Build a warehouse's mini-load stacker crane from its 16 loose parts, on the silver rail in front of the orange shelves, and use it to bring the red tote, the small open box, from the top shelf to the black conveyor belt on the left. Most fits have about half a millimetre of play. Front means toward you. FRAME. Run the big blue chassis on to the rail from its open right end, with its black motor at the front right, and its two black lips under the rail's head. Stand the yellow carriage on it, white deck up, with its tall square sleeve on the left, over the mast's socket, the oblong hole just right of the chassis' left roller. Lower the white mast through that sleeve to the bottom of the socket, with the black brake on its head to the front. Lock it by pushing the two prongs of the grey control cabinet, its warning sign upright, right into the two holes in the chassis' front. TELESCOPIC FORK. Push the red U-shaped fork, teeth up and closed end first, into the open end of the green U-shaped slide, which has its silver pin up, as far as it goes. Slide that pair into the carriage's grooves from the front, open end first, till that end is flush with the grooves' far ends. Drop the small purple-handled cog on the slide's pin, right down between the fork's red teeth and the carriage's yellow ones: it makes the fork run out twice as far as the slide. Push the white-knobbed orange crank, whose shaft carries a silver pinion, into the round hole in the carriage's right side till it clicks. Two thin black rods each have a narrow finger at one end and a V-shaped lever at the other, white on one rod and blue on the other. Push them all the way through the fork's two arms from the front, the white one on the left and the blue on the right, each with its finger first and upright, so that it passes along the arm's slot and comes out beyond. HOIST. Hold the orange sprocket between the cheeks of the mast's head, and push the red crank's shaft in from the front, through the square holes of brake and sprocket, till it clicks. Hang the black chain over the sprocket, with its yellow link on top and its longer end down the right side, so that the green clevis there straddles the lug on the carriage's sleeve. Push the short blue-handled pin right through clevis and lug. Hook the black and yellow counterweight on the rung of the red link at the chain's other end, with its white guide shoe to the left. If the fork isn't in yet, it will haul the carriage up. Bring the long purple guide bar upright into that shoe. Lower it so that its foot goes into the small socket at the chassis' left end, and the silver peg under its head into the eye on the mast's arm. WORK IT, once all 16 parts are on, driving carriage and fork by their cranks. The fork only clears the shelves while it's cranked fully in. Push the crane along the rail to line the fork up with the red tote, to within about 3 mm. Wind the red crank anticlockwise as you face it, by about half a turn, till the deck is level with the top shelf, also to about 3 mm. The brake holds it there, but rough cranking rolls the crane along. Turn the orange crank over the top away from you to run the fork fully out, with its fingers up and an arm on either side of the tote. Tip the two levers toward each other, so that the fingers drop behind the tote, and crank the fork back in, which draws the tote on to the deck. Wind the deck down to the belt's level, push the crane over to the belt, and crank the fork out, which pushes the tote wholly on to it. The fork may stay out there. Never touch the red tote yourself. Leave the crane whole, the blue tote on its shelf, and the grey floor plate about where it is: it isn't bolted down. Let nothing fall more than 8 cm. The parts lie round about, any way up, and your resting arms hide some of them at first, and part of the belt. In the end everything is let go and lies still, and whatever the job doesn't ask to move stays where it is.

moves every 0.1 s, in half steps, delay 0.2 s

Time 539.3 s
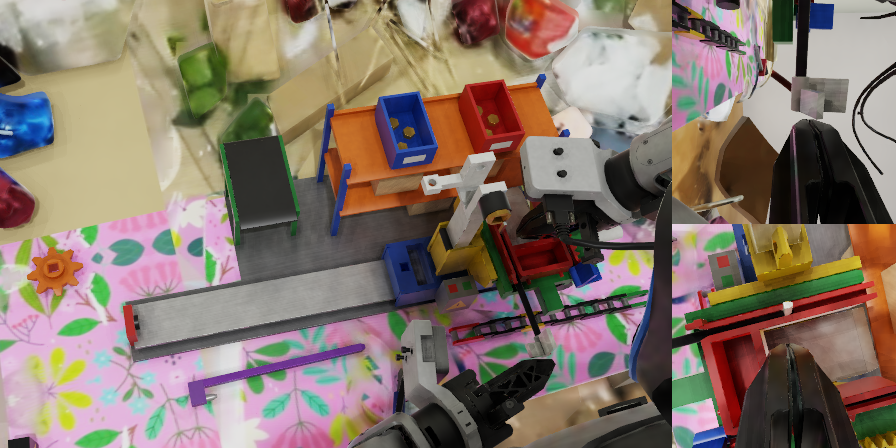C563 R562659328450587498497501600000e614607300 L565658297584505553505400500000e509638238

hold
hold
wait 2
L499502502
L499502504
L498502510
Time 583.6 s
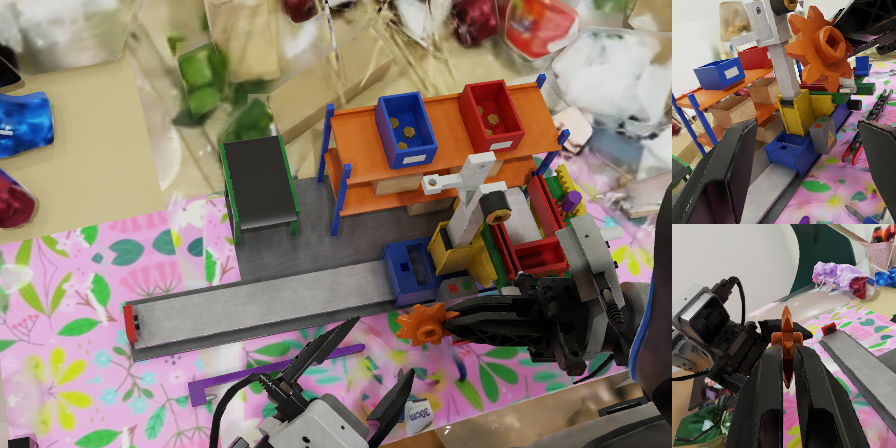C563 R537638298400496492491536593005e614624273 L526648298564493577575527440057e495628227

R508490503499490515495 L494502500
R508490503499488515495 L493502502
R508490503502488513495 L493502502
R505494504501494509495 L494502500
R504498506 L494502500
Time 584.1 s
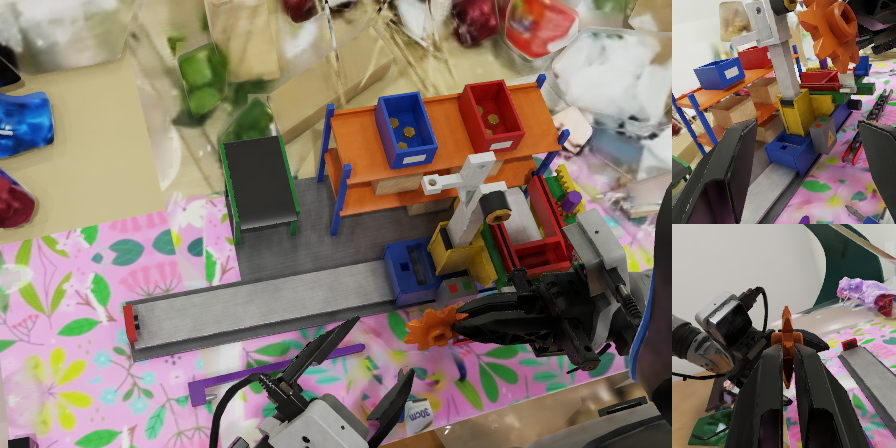C563 R538635297403485481477533592005e612625274 L526648298564493577575527440057e495628227

R502498507 L494502500
R501498509 L494502500
R501498509 L494502500
R501498509 L494502500
R501498509 L493502502
R501500509 L493502502
R500500506 L496502501
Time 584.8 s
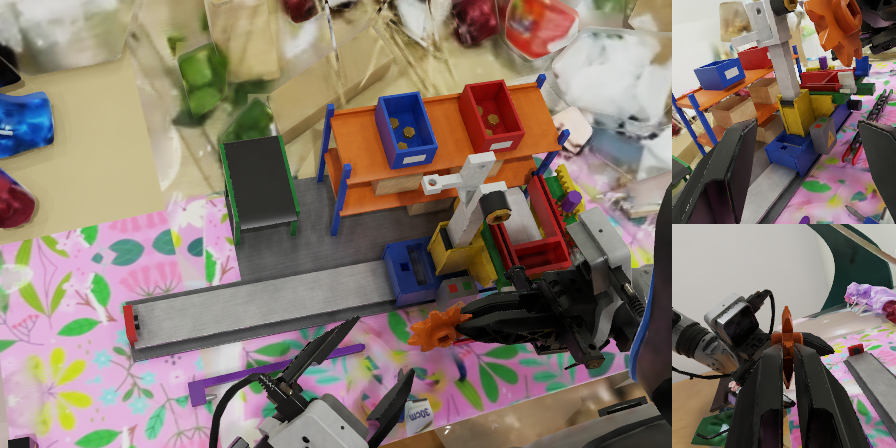C563 R538635297403484480475532591005e612626275 L526648298564493577575528440057e495628227

R501500504 L496502501
R501498504 L496502501
R501498504 L496502501
R501498504 L497502501
R501498504 L496502501
R501498504
R501500504
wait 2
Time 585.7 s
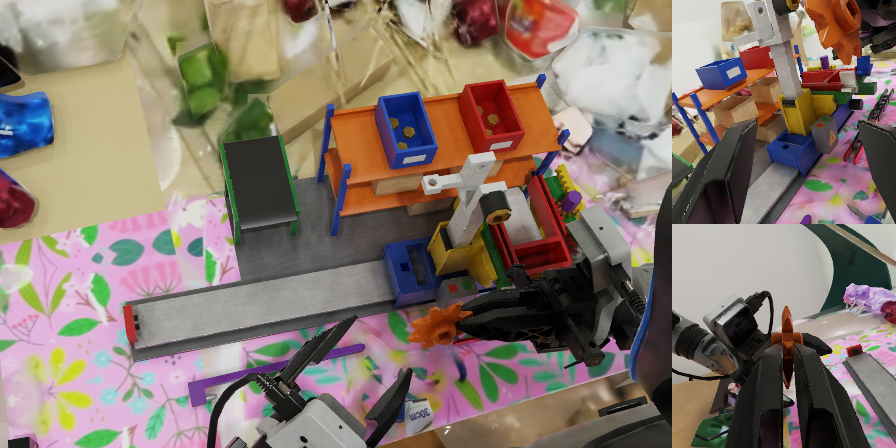C563 R538635298403483480476533591005e612626275 L526648298564493577575528440057e494628226

hold
hold
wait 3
L502504505490510498500
L503508510481522495500
L505506510476528491465
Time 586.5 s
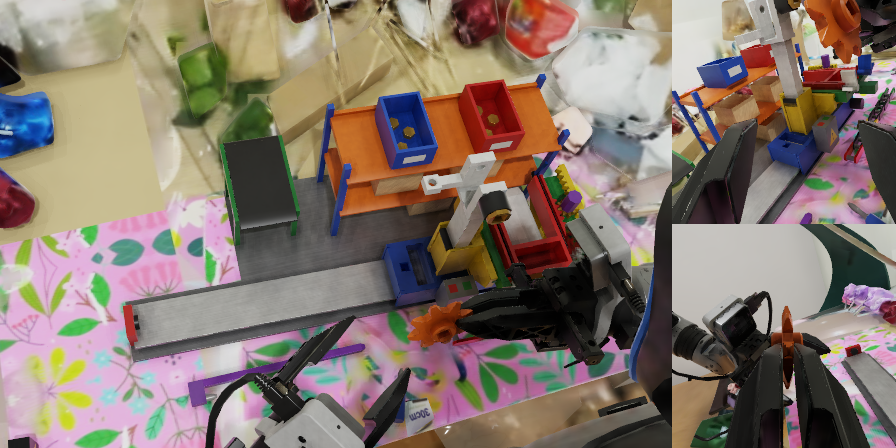C563 R538635298403483481476533591005e612626275 L525649298564495576575527439057e493627228

L506504506473528486465
L506500502472528483478
L504496499472530483495
L504490495474530484500
L503486492475530482500
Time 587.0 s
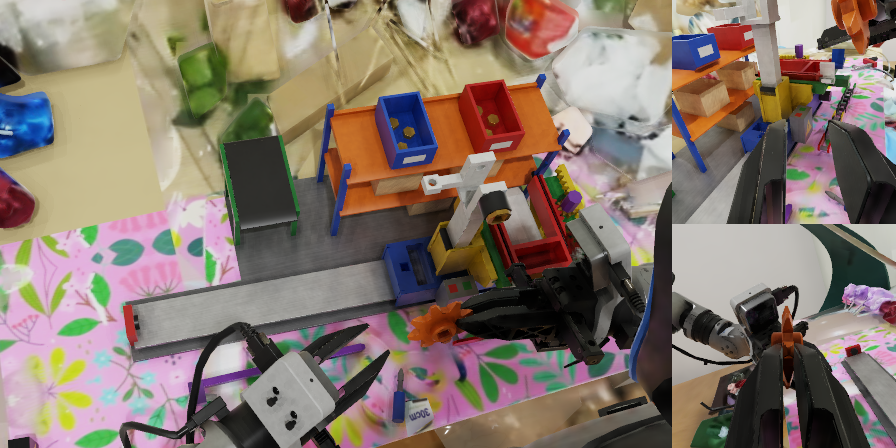C563 R538635298403483481476533591005e612626275 L525650300580503561560507421022e486624233

L502480490475528480500
L498474489475528480500
L494468487475528480500
L494462487476528478500
L492456487479526475500
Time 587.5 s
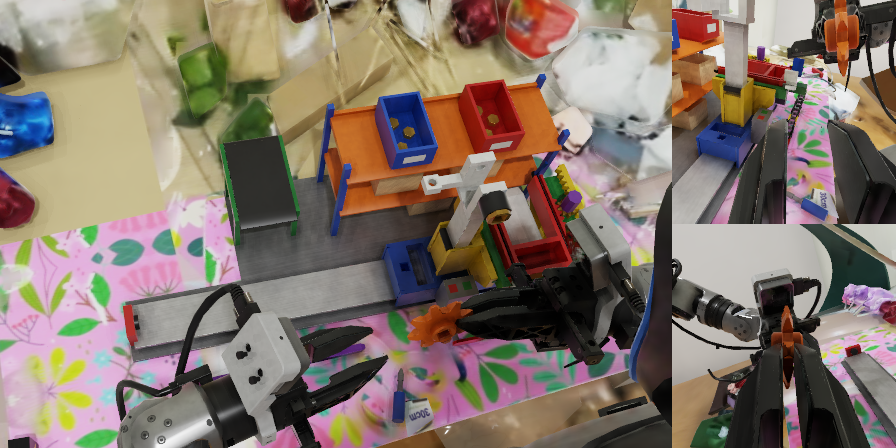C563 R538635298403483481476533591005e612626275 L525646297591502541541484410022e481621239

L490450486480526474500
L493464491487516483500
L496480499495508492500
L499492502
L499494504
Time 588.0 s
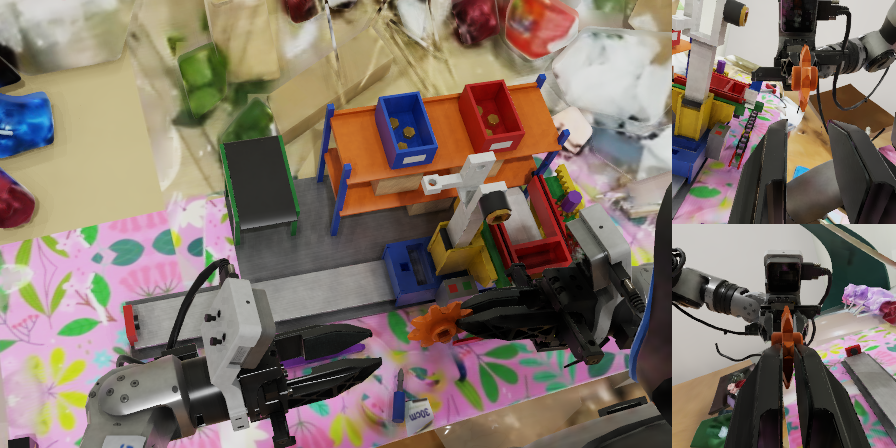C563 R538635298403483481476533591006e612626275 L524639294596493527523467409022e478618241

L499496504
L498496506
L498496506
L498496506
L498496506
L498496506
L499496504
hold
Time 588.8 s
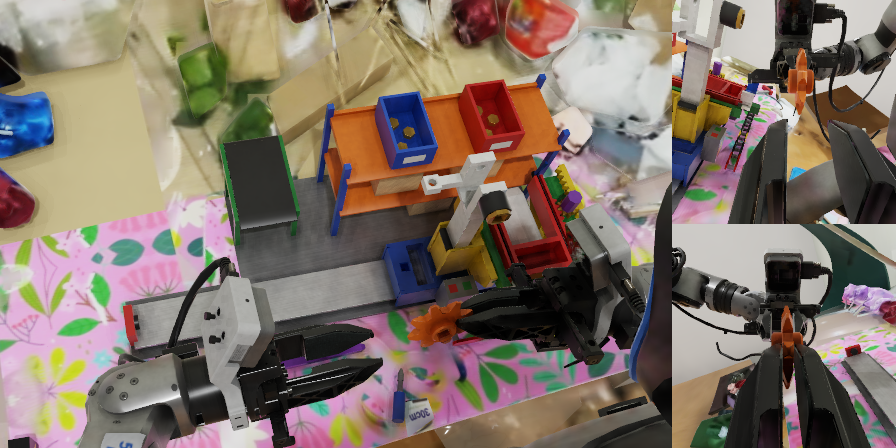C563 R538635298403483481476533591006e612626275 L524638294596493526523467408022e478618242

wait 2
L507498505
L514498507
L521498508501500503500
L524502504
L523502502
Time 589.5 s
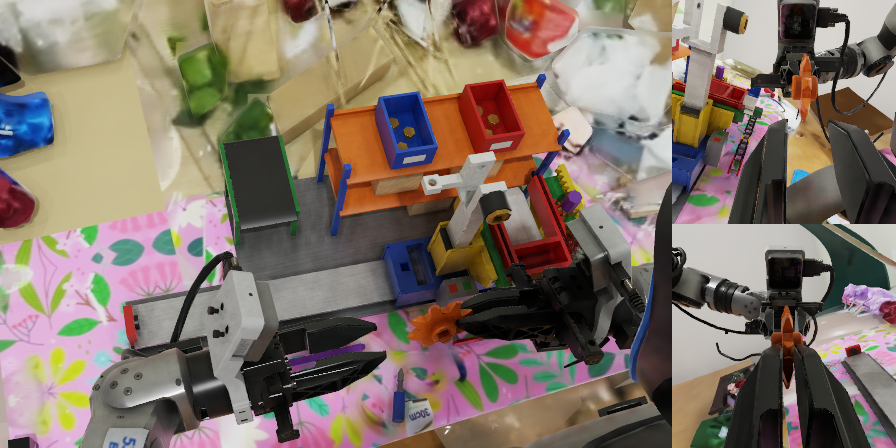C563 R538635298403483481476533591006e612626275 L525638296596492527524468408022e478618242

L523502502
L515502499
L515502499
L516502502
L516500502
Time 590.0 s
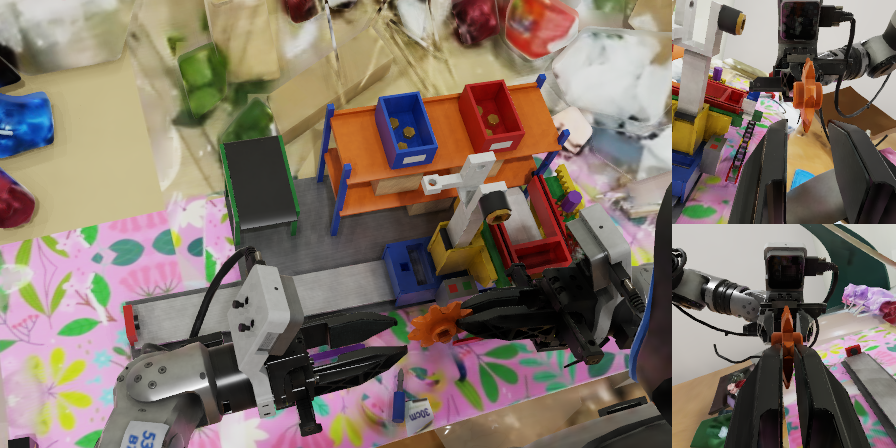C563 R538635298403483481476533591006e612626275 L528638296596493527524468408022e479619243

L513500500
L511502498
L513502500
L513500500
L509500499
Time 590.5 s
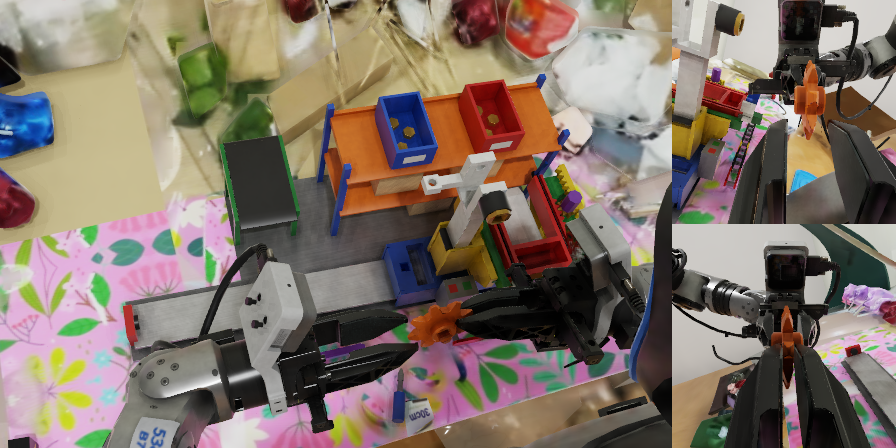C563 R538635298403483481476533591006e612626275 L531638297596493527524468408022e479619243

L508502496
L505502498
L505500498
L505500498
L505500498
L503502497
L503502497
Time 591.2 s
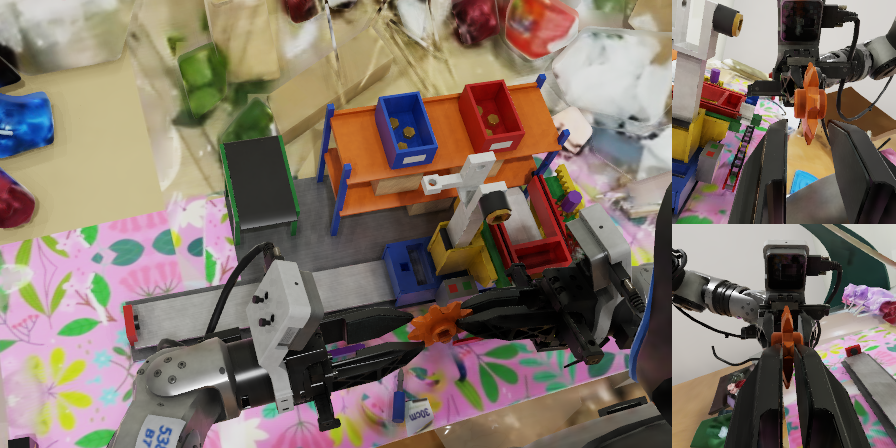C563 R538635298403483481476533591006e612626275 L531638297596493527524468408022e479620243

hold
hold
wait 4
L500498500502500501477
L500498500502500501477
L500500500502500501491
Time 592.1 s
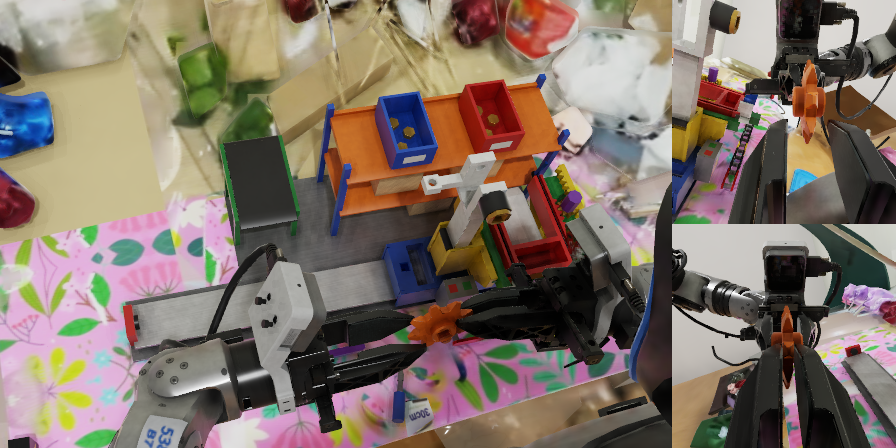C563 R538635298403483481476533591006e612626275 L532638297596494526523468408009e479620243

L500500500500500500495
L499500502500498500495
L499500502500498500495
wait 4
R500500500500500500514
R500500500500500500514
R500500500500500500510
hold
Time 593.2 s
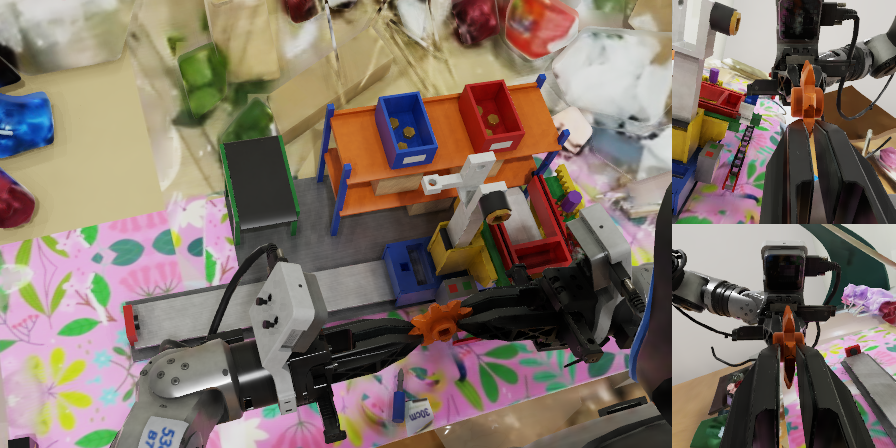C563 R538635298403483481476533591017e612626275 L532638297596494527524469408005e479620243

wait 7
R502500501 L502490507
R506500500 L504482512
R508500501 L506472519
R511504500 L506466524
R511506500 L508464526
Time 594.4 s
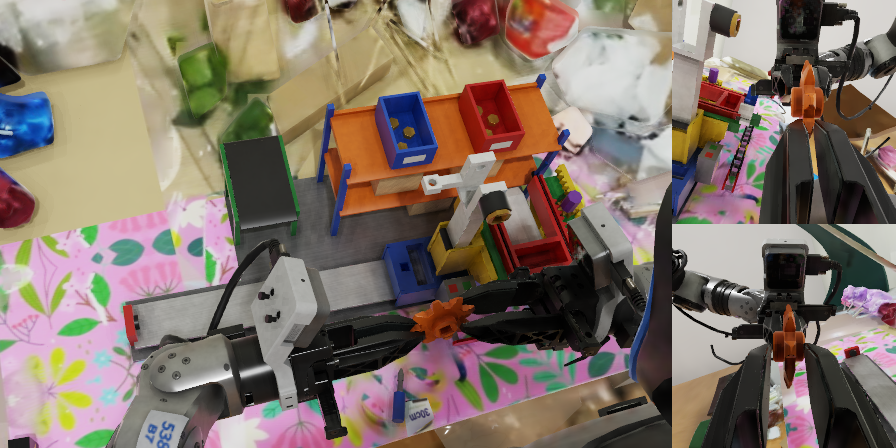C563 R539635299403482482477532592018e612626275 L532637298596495526523467408005e479619244

R512506502 L506470524
R512504502 L504470523
R510504502 L503474520
R516506502 L503476522502498501495
R523506506 L504476523503500503495
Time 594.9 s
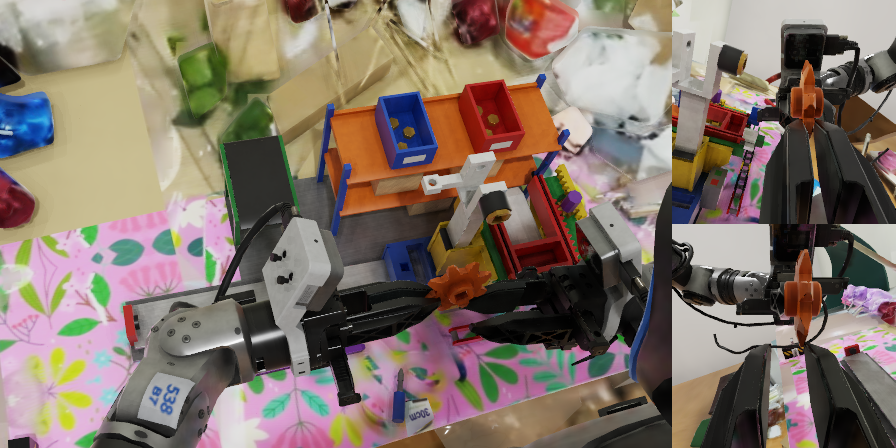C563 R540635298403483480476533591018e613625275 L534630303596494527523468408005e478618248

R527506508 L505474527504500506495
R527506508 L508474526504500506495
R529506508 L507476528
R529506508 L508474526503500503495
R521504508 L503482520
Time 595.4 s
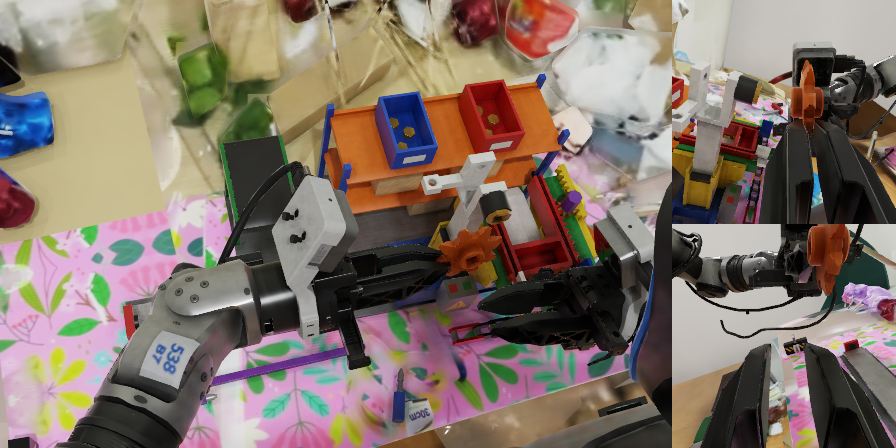C563 R545636299404483480475533591018e614624275 L535626308597497526524472407005e477617252

R512504507 L503486522504500508495
R507502505 L505484527509500512495
R505502504 L507482532511500517495
R503502503 L506488530510500519495
R503502503 L504492523507500515495
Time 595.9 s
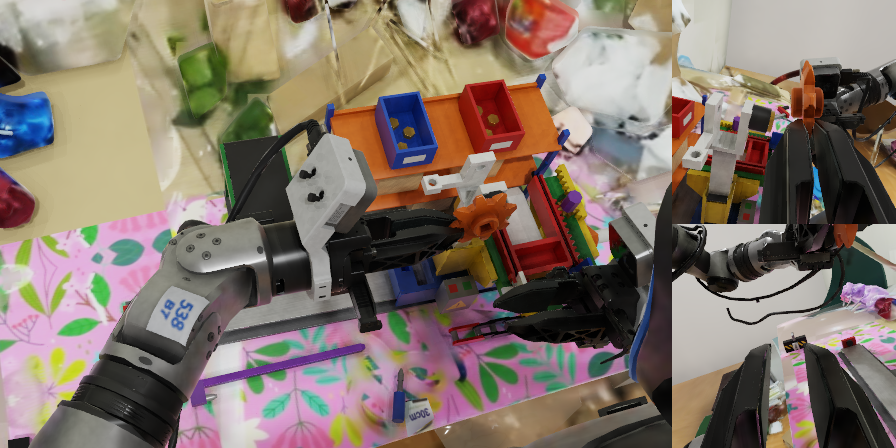C563 R547637300404482480475533591018e615624274 L537621313597502524524478405005e477615258

R503502503 L504496525507500515495
R503502503 L504496525507500515495
R503502503 L502494529509500516495
R504500501 L503496527508498513495
L504496525508498513495
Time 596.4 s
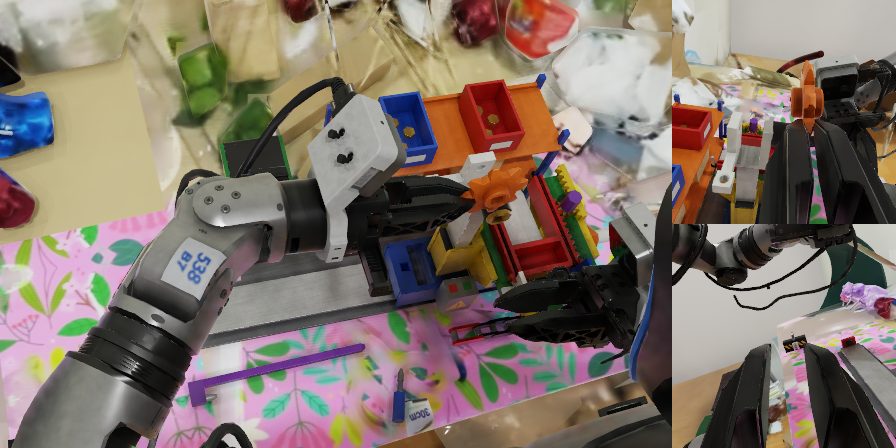C563 R548637300403483481476533591018e615624274 L538620317597512523524486404005e477613263

L501496522507498511495
L501496522507500511495
L501498520507500509495
L502500518507500509495
L500500517505500508495
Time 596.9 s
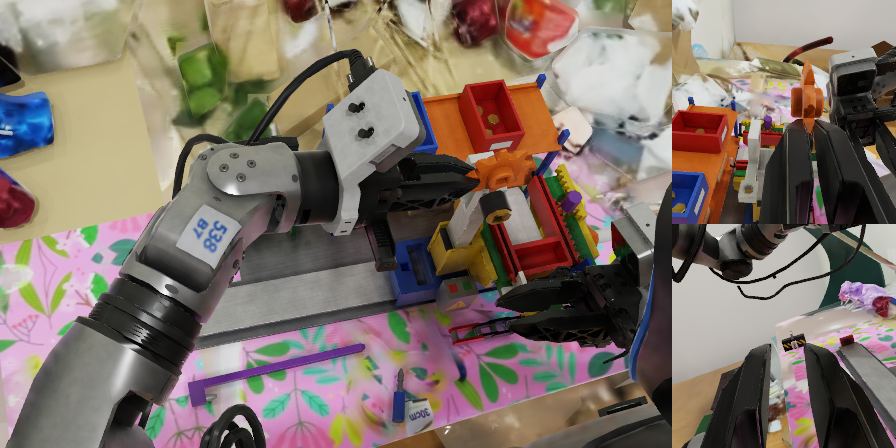C563 R548637300403483481476533591018e615623274 L539619321596518523524493403005e478612268

L500498517505500508495
L500498517505498508495
L500496517505498508495
L502496518506500506495
L502496518508500507495
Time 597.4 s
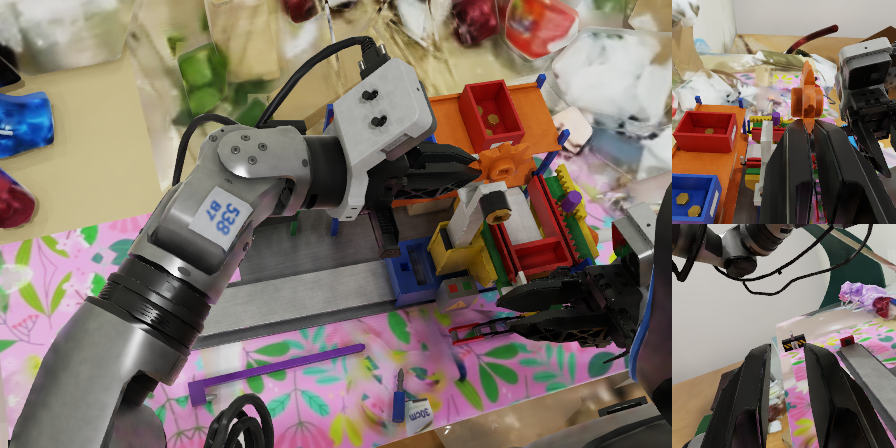C563 R548637300403483481476533591018e615623274 L540620323595523522524496403005e479611270

L500498517508500507495
L499494515506500506495
L500496511505498504495
L499500508
L500504506
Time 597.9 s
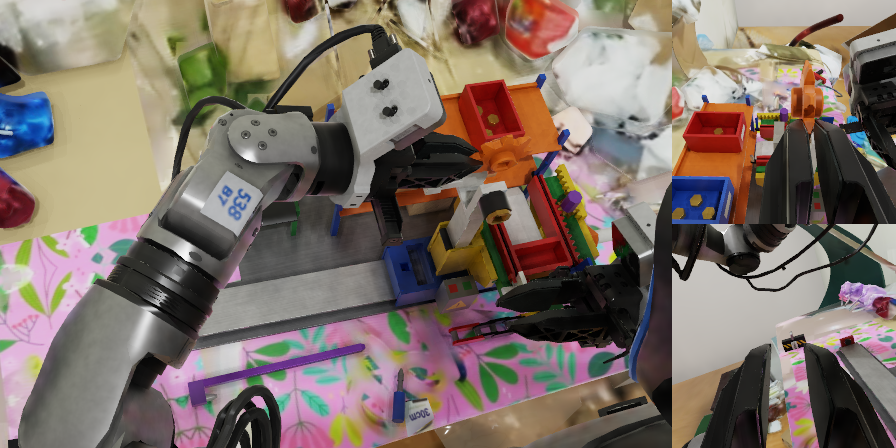C563 R548637300403483481476533591018e615623274 L540621325594526523523500403005e480611272

L500502506
L500498506
L498494506
L498494506
L500494506
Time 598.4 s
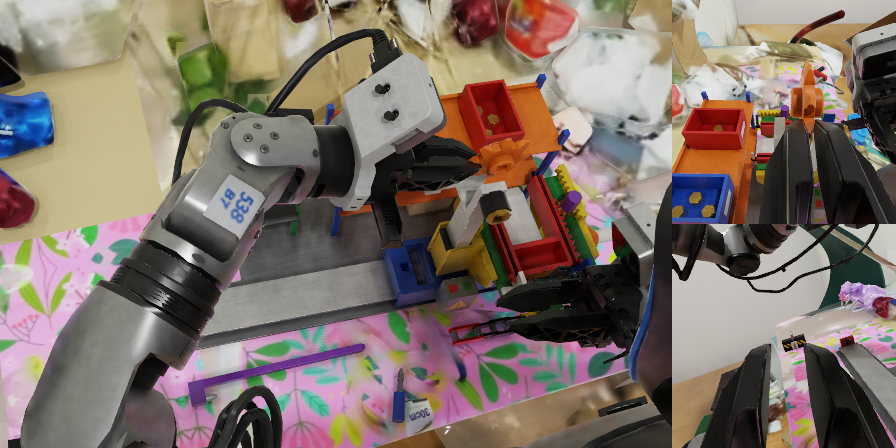C563 R548637300403483481476533591018e616623274 L540622325594527523524500403005e480611272

L500494506
L498494506
L498494506
L498492506
L498492506
L500492506
L500492506
L498492506
L498492506
L500492506
L500492506
L498492506
L498492506
L500492506
L500492506
L498492506
L498492506
L500492506
L500492506
L498492506
L498492506
L500492506
L500492506
L498492506
L498492506
L498492506
L500492506
L498492506
L498494506
L500492506
L500492506
L498494506
L498492506
L500492506
L500492506
L498494506
R507500509495506496500 L498494506
R517500519490510492500 L500496506
R521498525487514489500 L500498506
R520496526489514490500 L500500506
R521496525489516490500 L498502506
R523498523487518489500 L499502504
R526500522487518489500 L501502504
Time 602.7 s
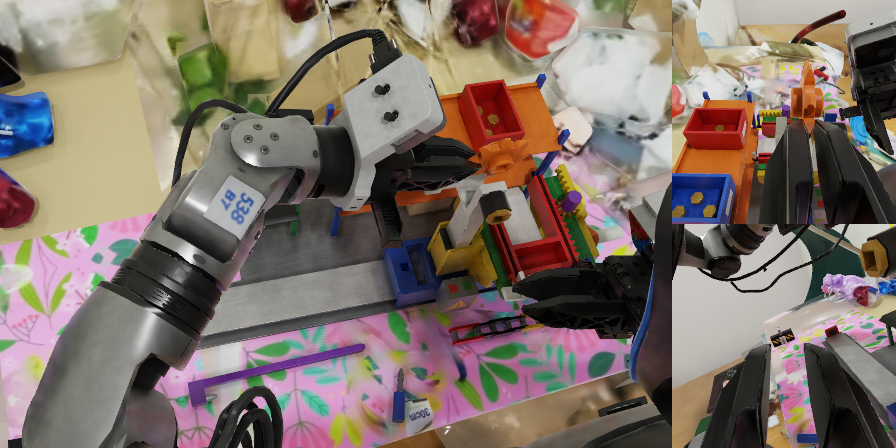C563 R552637304401490491488541590018e619619273 L540623326593527523524501403005e480611272

R520500520488514491500 L501502503
R522500521489514490500 L501502504
R525502520489516490500 L499502504
R529502521488518487500 L501502504
R521502518491514490500 L501502503
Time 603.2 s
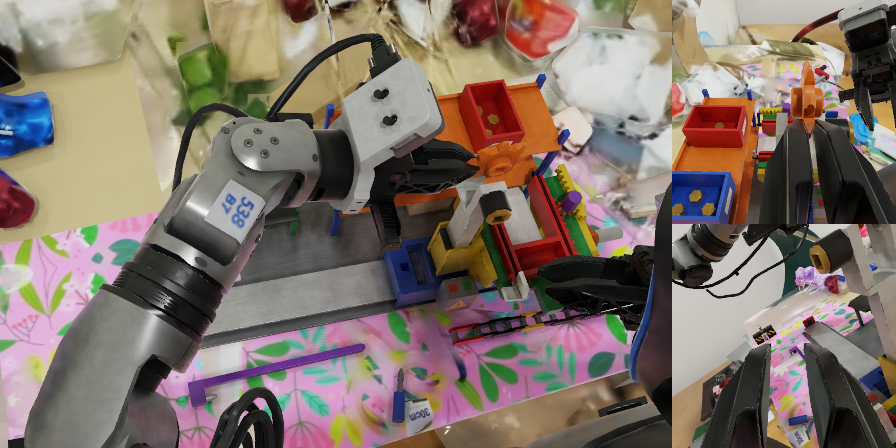C563 R558637308400499504503550587018e623615271 L540624326593527524524501403005e481612272

R523502519491514490500 L501502504
R525504520489516490500 L499502504
R529504519488518487500 L499502504
R524502517491514490500
R524502517491516490511 L499500502
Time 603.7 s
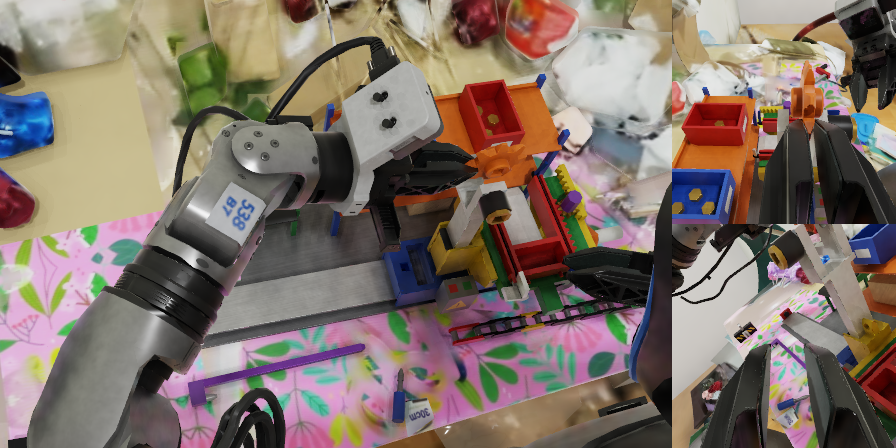C563 R563639311402509516518556581018e626610270 L540625326593527524524501403005e481612272

R527504518489516490511 L501500503
R531506520486518486506 L501502503
R524504517489514490500
R524504517491516490500e503488491
R528506517490516488500
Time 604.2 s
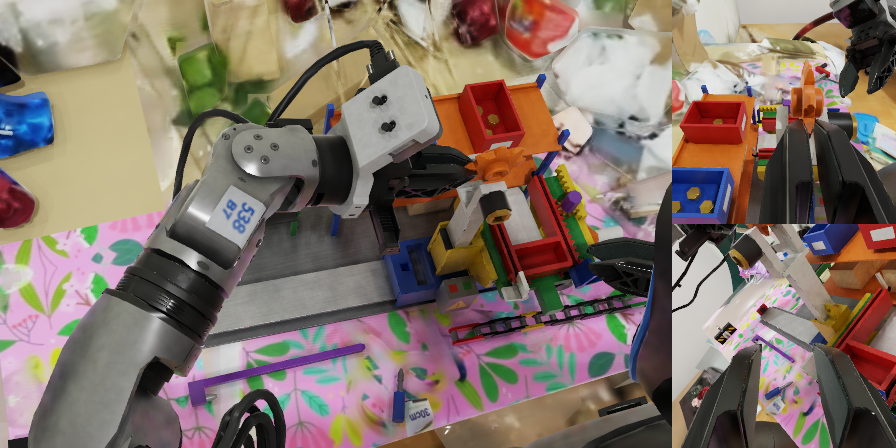C563 R569640314405519525532561573029e628605268 L540625326593527524524501403005e481613272

R532506518488518485500
R526504516491514488500
R526504516491516490500
R530506517490516488500
R532508516488518487500
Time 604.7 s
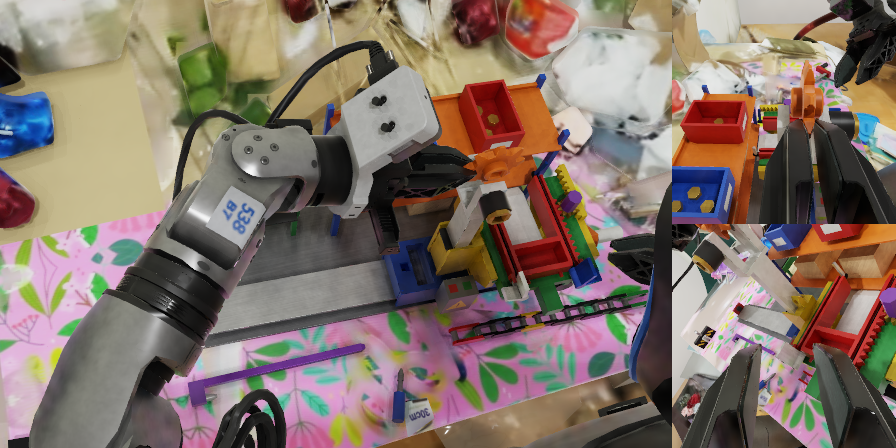C563 R574641317411529534545563564029e629601267 L540625326593527524525501403005e481613272

R527506514491514490500
R527506514491516490500
R531508515490516488500
R532508516488518485500
R528506512490514488500
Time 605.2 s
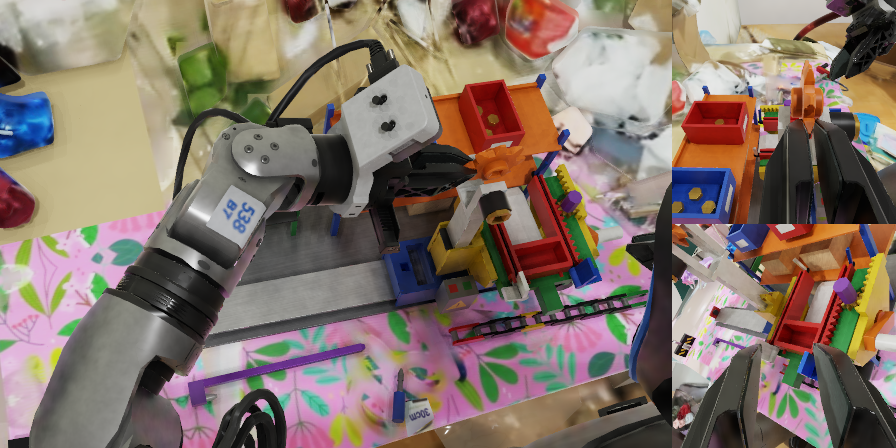C563 R580643319418539541557564552029e630597267 L540625326593527524524501403005e481613272

R528506512491516488500
R531508513490516488500e500496494
R535510515488518487500
R531508513489516490500
R534510512490516488500
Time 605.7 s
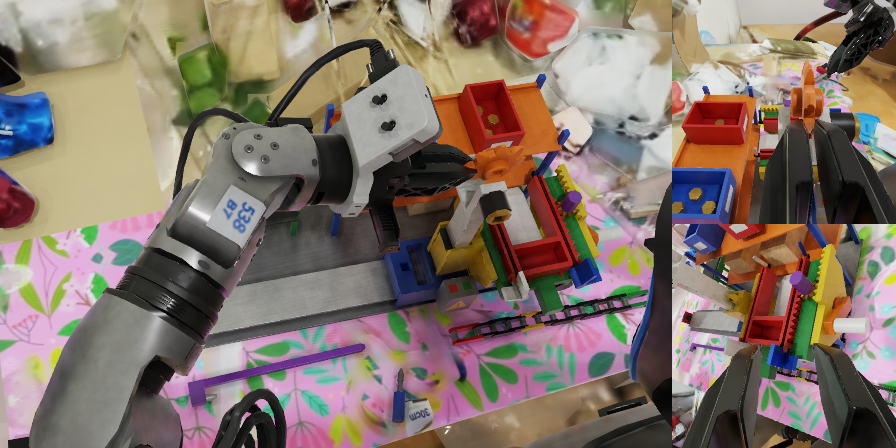C563 R585645321427551546568562540029e630594267 L540625326593527524524501403005e481613272

R538512512490518486500
R540512512488520485500
R534508512491516488500
R534510512490516488500e500508494
R538512512490518486500e499512491
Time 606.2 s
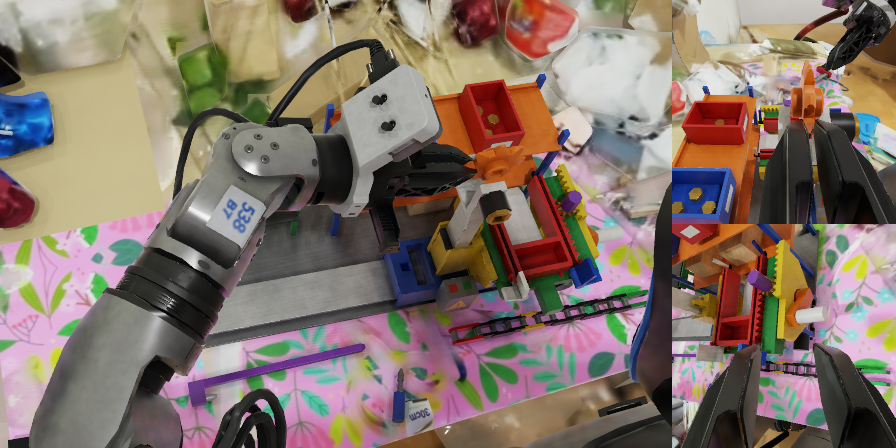C563 R591647323437560549576559526029e630592266 L540625326593527524524501403005e481613272

R543514511488520485500
R537510509490516486500
R538512507490516488500
R540512508488518487500e499512497
R542514509486520484500e497518497
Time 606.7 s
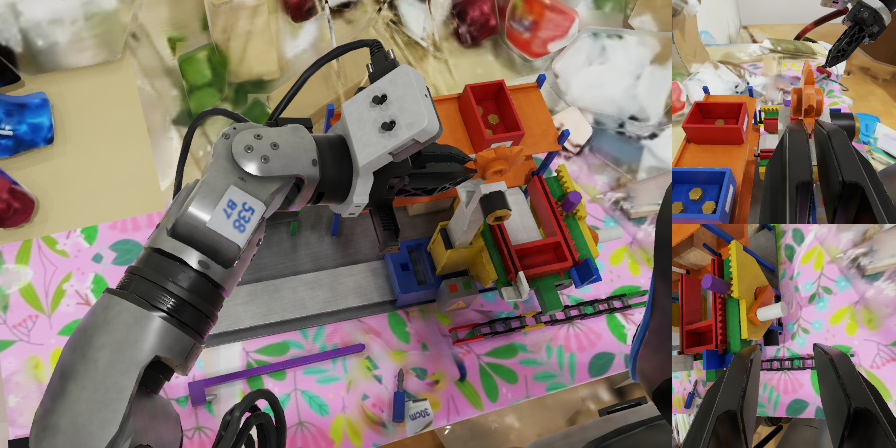C563 R597649324448570550584553513029e630593266 L540625326593527524524501403005e481613272

R536510507490516488500
R538512505490516488500
R540512506490518488500
R542512509488520485500e497520501
R537512505490516488500e496526499
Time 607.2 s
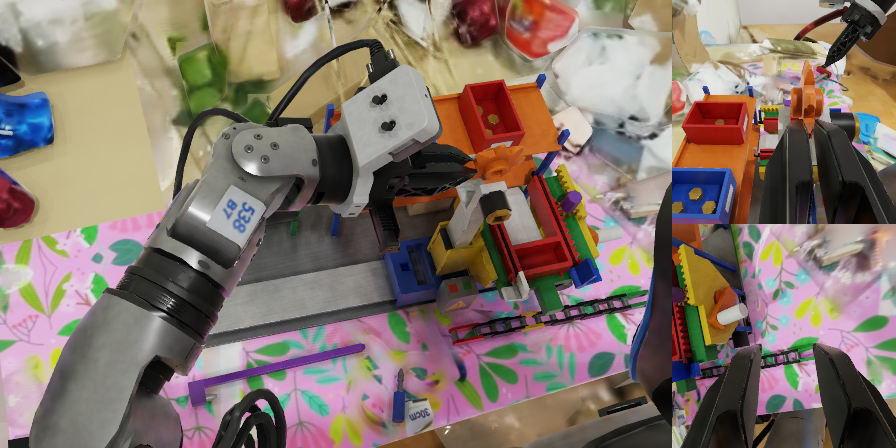C563 R603652325461578548589546498029e630596266 L540625326593527524524501403005e481613272

R537512503490516488500
R542514500486518484500
R542514502486520486500
R537514503490518488500e494526504
R538516501490518488500e492532504
